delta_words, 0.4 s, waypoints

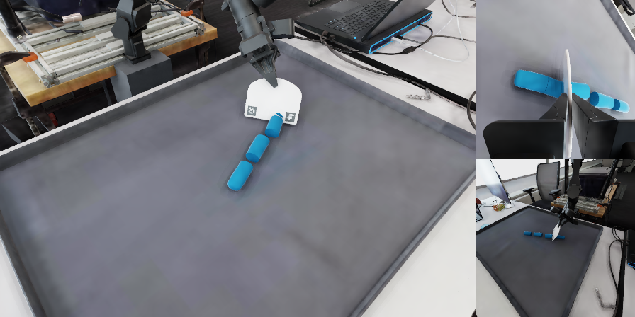R 84 390 618, 39 69 -61, -24 -56 -79, 1. Camera 466, 1 71 70, 100 -1 0

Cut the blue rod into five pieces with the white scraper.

R right 8 up 9 near 2 tipaway 12 cw 8 tipright 5 close 1
